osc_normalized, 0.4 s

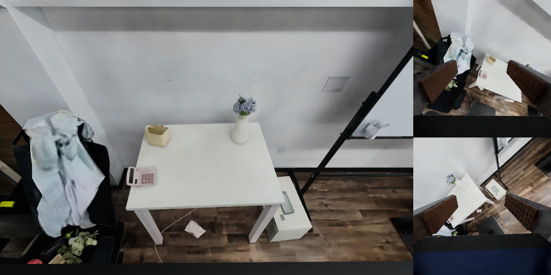R 249 -505 721, 57 3 -82, -51 -78 -38, 75. L 320 528 709, 77 1 -64, 31 -89 34, 75. Base. Camera 23 -1 963, 69 -1 -73, -1 -100 0

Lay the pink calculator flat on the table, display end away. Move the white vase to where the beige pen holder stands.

[0.000, 0.000, 0.000, 0.000, 0.000, 0.000, -0.99, 0.000, 0.000, 0.000, 0.000, 0.000, 0.000, -1.00, 0.122, -0.021, -0.008]
